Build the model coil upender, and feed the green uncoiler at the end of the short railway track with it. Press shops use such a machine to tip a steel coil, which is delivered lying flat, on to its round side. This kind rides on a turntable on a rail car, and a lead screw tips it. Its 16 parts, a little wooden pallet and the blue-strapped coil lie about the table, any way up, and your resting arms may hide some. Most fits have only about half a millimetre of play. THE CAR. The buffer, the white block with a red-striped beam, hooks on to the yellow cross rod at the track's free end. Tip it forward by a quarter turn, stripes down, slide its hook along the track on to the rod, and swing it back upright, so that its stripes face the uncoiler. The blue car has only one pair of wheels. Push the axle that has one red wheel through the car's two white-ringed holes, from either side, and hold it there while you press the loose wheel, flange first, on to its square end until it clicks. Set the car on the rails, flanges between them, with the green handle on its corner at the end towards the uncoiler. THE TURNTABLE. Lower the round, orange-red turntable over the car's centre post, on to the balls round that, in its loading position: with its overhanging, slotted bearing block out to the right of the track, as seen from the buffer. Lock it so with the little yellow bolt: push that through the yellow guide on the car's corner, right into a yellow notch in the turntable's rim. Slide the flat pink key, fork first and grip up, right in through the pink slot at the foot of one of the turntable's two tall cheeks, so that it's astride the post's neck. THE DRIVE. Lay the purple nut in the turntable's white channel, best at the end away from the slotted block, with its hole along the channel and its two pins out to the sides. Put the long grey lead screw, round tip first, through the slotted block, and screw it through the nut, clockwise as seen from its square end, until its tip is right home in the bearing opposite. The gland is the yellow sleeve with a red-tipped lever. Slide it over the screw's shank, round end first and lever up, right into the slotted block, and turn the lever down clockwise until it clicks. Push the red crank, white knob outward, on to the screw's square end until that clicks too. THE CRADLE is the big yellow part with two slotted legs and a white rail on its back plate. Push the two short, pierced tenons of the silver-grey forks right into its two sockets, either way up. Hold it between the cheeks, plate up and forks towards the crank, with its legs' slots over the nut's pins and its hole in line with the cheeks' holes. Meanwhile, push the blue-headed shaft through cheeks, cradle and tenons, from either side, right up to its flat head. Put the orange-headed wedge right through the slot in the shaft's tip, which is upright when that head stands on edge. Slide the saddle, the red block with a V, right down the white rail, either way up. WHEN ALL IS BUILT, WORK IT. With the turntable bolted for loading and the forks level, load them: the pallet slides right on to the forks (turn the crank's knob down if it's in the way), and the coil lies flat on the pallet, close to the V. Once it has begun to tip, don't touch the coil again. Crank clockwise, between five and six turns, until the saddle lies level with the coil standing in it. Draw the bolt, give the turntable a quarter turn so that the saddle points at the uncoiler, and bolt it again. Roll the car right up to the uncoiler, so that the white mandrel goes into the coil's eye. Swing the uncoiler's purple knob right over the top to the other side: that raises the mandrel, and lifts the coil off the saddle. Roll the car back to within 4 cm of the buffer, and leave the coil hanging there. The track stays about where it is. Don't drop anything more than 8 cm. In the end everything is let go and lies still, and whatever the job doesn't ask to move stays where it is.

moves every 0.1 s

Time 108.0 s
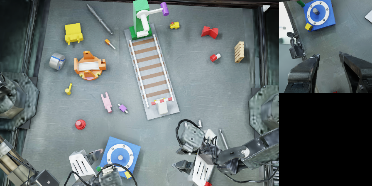C576 R527704252435576503543534584033 L477709254537575555462458582039

R519517505486515490500 L491489511505512514500
R518517505487515490500 L490494511505512515500
R519517505487515490500 L490497511504513515500
R519516504487516490500 L491500510504513514500
R519515504487516490500 L491501510503513514500
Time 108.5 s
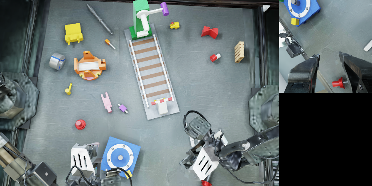C576 R534710252446584499565542563033 L472709258531577556492444582039

R519514502487516490500 L490503510503513514500
R519514502488515489500 L491503509503513514500
R519513501488516489500 L491503509503513515500
R519512501488516490500 L490503509503514515500
R519511500488516490500 L490503509502514514500
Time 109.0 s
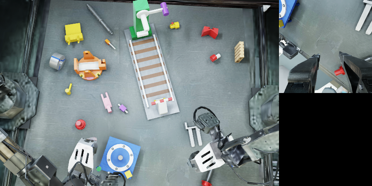C576 R542714251458590493583542538033 L468711262524580555525440576039

R518512500488516489500 L491504509502514514500
R518511499488516489500 L490504508501514514500
R518511499488517489500 L491504508501514514500
R518510498489517489500 L490504508501514514500
R518510498489516489500 L490504508501514515500
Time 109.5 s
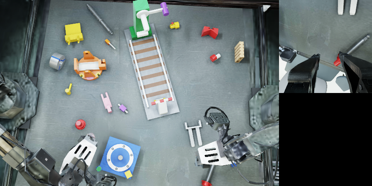C576 R549717249468593484594534509033 L463713266518582554556446563039

R517509498489516489500 L490504507500514515500
R517508498489517489500 L490504508500514514500
R517507496489517489500 L489505508500514514500
R517507496489517488500 L490505507500514514500
R516506496489517488500 L489505507500514515500
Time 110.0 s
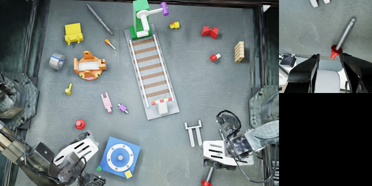C576 R555719247477594474596519481033 L458716269512584553580461545039

R516506496489517488500 L489505507499514515500
R514508495490515489500 L489505507499514515500
R512510494491514490500 L489505507498514514500
R508517493493512491500 L489505506498514514500
R505522493495510492500 L489505506498514514500
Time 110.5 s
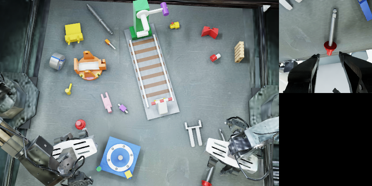C576 R559722243482592465592503461033 L453718273505586552596481523039

R504519495497506495500 L493503504498509509500
R504512498499503497500 L493506504498508508500
R505508500 L493508505498509509500
R505507501 L494507505498506507500
R505506501 L496507505498503505500
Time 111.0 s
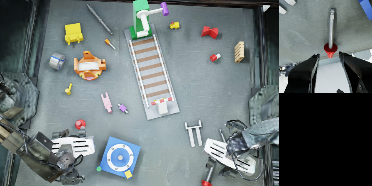C576 R559724242482591464590501457033 L450720275501586551599494510039

R504505500 L497507504498502503500
R505506501 L498508504498502502500
R505506501 L498508504499501502500
R505506501 L498508505499501502500
R504506501 L498508505499501503500
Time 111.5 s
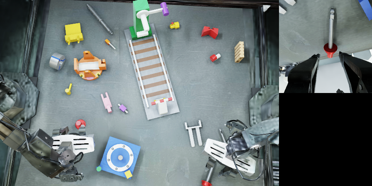C576 R559724242482591464590501457033 L450723277500587550600497506039

R505506501 L498506504
R505506501 L499504502
R505506501 L499503500
R505506501 L499503500
R504505500 L499503500
R504505501 L499503500
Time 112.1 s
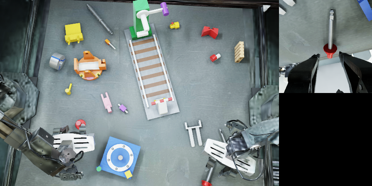C576 R559725242482592464590501457033 L449724277499587550600498506039

R505506501 L498503500
R504505501 L499502500
R503504501 L499503500
R503504501 L499503500
R503503500 L499503499
R504504500 L499502500
R504504500 L499502500
R503504501 L499502500
R503504501 L499503499
R502503501 L499502500
R502503501 L499502500
R502503501 L499503499
R502503501 L499502500
R502503501 L499503499
R502502501 L499503500
R501502500 L499503499
L499503500
L499503500
L499502500
L499502499
L498510503
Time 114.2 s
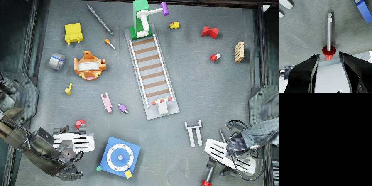C576 R560726242483592464590500457033 L449724278499587550600498506039

L499514507
L499516508
L498515508
L498514507
L499512505
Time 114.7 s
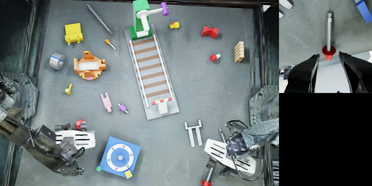C576 R560726242483592464590499457033 L449729280499587549600498505039

L499509504
L499508504
L498509504
L497511505
L498510505
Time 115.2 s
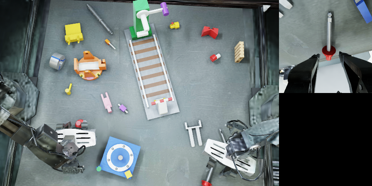C576 R560726242483592464590499457033 L449732282499587549600498505039

L499507504
L499505502
L498504501
L498503500
L499503500
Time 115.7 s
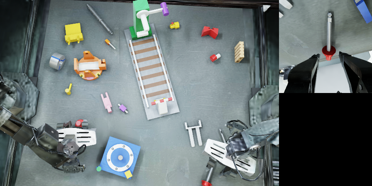C576 R560726242483592464590499457033 L449733282499587549600498505039

L499502500
L499502500
L498502501
L499502501
L499502500
L499502500
L499502500
L499502501
hold
hold
L499502500
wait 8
L500500500500501499460
L500499500500501499460
L500499500500501500474
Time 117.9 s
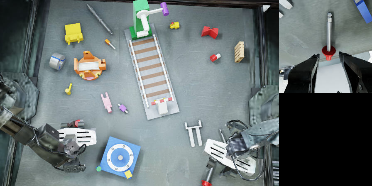C576 R560726242484592464590499457033 L449733282499587549600498506015

L499499500500500500485
L499499500500500500485
L499500500500501500485
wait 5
L503487499
L506474497500502500490
L518467491499504500490
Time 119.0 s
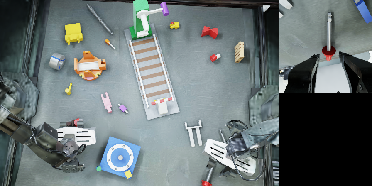C576 R560726242484592464590499457033 L450729282499587550600499504015

L530467485497506499490
L537473482497507499490
L540479482497507499490
L538484484498506499490
L539486485499507499490
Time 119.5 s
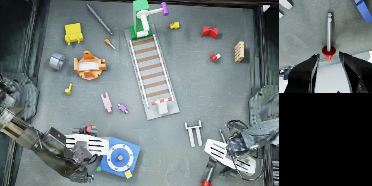C576 R560726242484592464590499457033 L463720275504588547600499493015

L541486486499508499490
L543487485498508499490
L544487486498508499490
L545488487499508499490
L543488487499508498490
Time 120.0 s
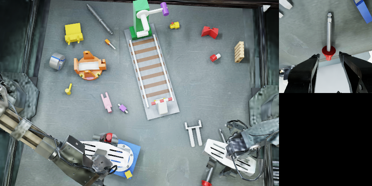C576 R560726242484592464590499457033 L480716269509589545598500480015

L543493488499508498490
L545496489499509498490
L544498491499509498490
L544501491500509498490
L544504492500509498490
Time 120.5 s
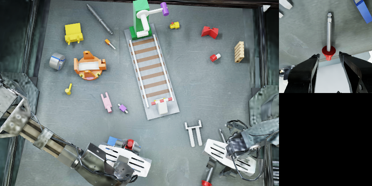C576 R560726242484592464590499457033 L497718264515589543594500466015

L543506492500509497490
L544507494500509497490
L543508495500509497490
L539507495500508497490
L533506497500506497490
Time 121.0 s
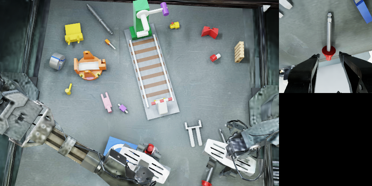C576 R560726242484592464590499457033 L512725262521588542589501454015

L527504498500505497490
L522503499500504497490
L520500499499504497490
L515497499499502497490
L512496500499501497490
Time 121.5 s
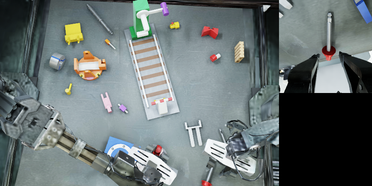C576 R560726242484592464590499457033 L518729261524588542586501449015

L509496499
L509498499
L509498500
L509499500
L509498500499501498490
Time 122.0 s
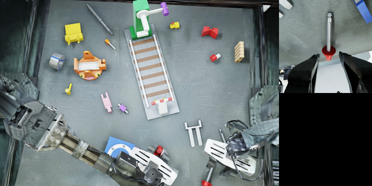C576 R560726242484592464590499457033 L519733261524588542586501448015

L509494500499501497490
L507493500
L506492500
L505493501
L504493501
L504493501
L505492502
L504493501
L504492501
L504492501
L504493501
L504491501
L504492501
L504492501
L504493501
L504492501
L504493501
L504492501
L504493501
L504492501
L504492501
L504492501
L504492501
L504492501
L505492501
L503495501
L501498500
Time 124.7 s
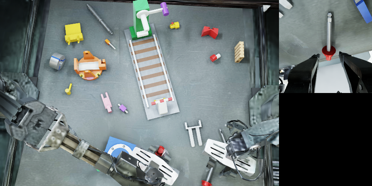C576 R560726242484592464590499457033 L520733261526587541585499447015

L501498499
L500500499
L500500500500500500490
hold
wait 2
L500499500500500500515
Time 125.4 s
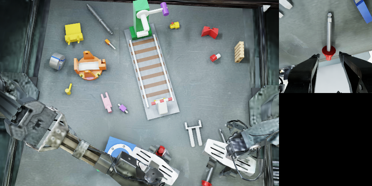C576 R560726242484592464590499457033 L521733261527587541585499447016

L500500500500500500515
L500499500500500500513
hold
L501498500
L501498500
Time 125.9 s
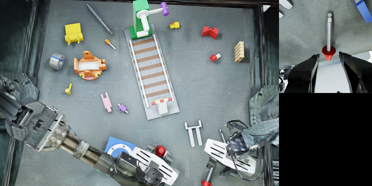C576 R560726242484592464590499457033 L520734261526587541585499447029

L501498499
L501497499
L501497499
L501496499
L501496499
L501496499
L501496499
L501497499
L501496499
L501496499
L502496499
L501497499
L501496499
L501496499
L501496499
L501496499
L502496499
L501496499
L501496499
L501496499
L501496499
L502497499
L502497499
L501496499
L501497499
L501497499
R499505498 L501497499
R499511495499500500500 L501497500
R499517493 L501497499
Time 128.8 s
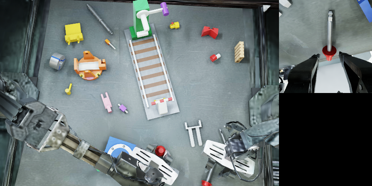C576 R559727241483591463590499457033 L520734261526587541585500447029

R499518493 L501497499
R500514496 L502496500
R500512497 L501497499
R500511497 L502497499
R499511497 L501497499
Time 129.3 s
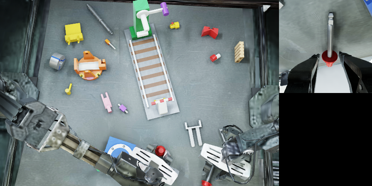C576 R558732239483591463590499456033 L520734261526587541585500447029

R500511497 L502497499
R499510497 L501497499
R500510497 L502497499
R500509498 L502497499
R501506499 L501497500
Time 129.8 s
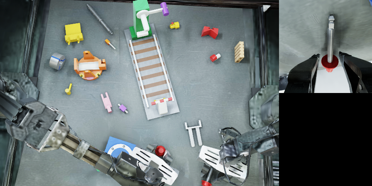C576 R558736238483591463590499456033 L520734261526587542585500447029

R501503500 L502497499
R501503500 L501497499
R501502500 L501496499
R501502500 L502496499
R501502500 L502497500
R501502500 L501497499
R501502500 L501497499
R501502500 L501497499
L501497499
L502497499
L502497500
L501497499
L501496499
L502497500
L502497500
L501497500
L502497500
L502497500
L502497500
L501497499
L501497499
L502497499
L501497499
L501497499
R501500501499500499467 L501497499
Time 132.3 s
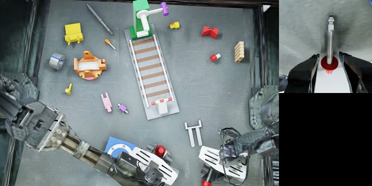C576 R558736237484592463590499457027 L520734261526587542585500447029

R500500500499500500467 L501497499
R499500500499501500480 L501497499
R499500501500501500492 L501497501
R499500502500501500491 L502497500
R499501502500501499491 L502497500
L501496499
L501497499
R499501502 L502497499
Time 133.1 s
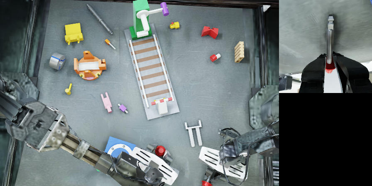C576 R558736237484591462591499458010 L520734261526587542585500447029

R499501502 L502497500
R499501502 L502497500
R500501502 L501497499
L502496499
L501497499
L501497499
L501497499
L502497500
L501497499
L502497500
L501497499
L502497499
L502496500
L502497500
L501498499
L502497500
L501497499
L501498499
L501497499
L501498500
L501497501
L501497501
L498484494
L496470489
L497472489
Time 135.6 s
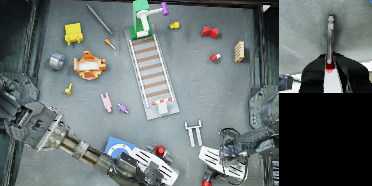C576 R558736237484591462590498457010 L519730260525587542585501448029

L496466486498500498500
L495462484497500498500
R498487501 L494463482493499497500
R496474500 L494469479489499496500
R489467500499503498491 L492483476485497495500
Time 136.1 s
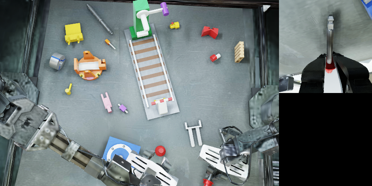C576 R559733238486592464590496456010 L517719254527590535586494449029

R481463499498505498491 L490493472482496495500
R471470503497509496491 L488501471480494496500
R464476504495511494491 L486504469479493497500
R458483507494513492491 L486504471480493497500
R457488509494514491491 L486504473481493497500
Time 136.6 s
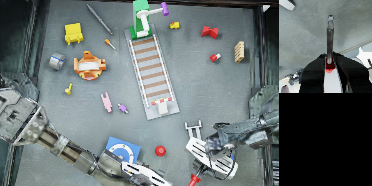C576 R546725242491592462581485444010 L513720243529595511590477462029

R465491506495511493491 L489502478485494498500
R466491508494510494491 L489500480486494498500
R464491510493511494491 L488500480485493499500
R466491511493511494491 L489499482487493499500
R465491513493510495491 L490499483487492499500
